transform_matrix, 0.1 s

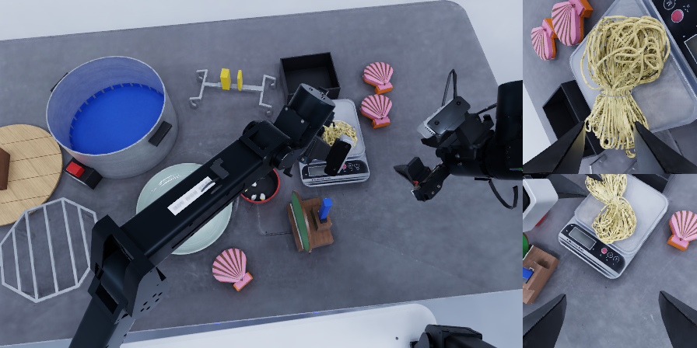R 308 -288 210, 45 34 -82, 60 -80 0, 70. L 433 -154 114, 53 -42 -74, -58 45 -67, 35. Camera 60 -22 763, 40 -2 -92, -10 -100 -2
right matrix: 0.662 0.596 0.455 0.308 0.491 -0.803 0.339 -0.288 0.567 -0.001 -0.824 0.210; gripper: 0.070
left matrix: -0.618 -0.582 0.528 0.433 -0.786 0.454 -0.420 -0.154 0.004 -0.675 -0.738 0.114; gripper: 0.035

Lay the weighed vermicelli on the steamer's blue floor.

right gripper: 0.072
left matrix: -0.633 -0.592 0.499 0.429 -0.774 0.481 -0.411 -0.152 0.003 -0.647 -0.762 0.103; gripper: 0.036
